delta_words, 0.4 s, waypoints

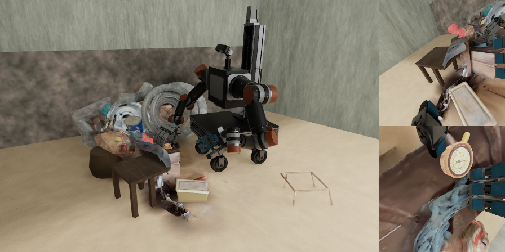R -180 825 1835, -26 96 4, 82 20 53, 67, tips -100 -55 142, -118 -138 144, -90 -154 141, -63 -171 138. L 96 667 1373, -87 37 -32, -35 0 94, 144, tips -104 36 147, -157 205 127, -127 221 126, -95 235 127. Camera 1035, 0 34 94, 100 0 0

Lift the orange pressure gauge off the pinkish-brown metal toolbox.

R right 5 down 3 near 2 cw 8 tipright 1 open 4t501499499i500500500m500500500r500500500 Lt500500500i500500500
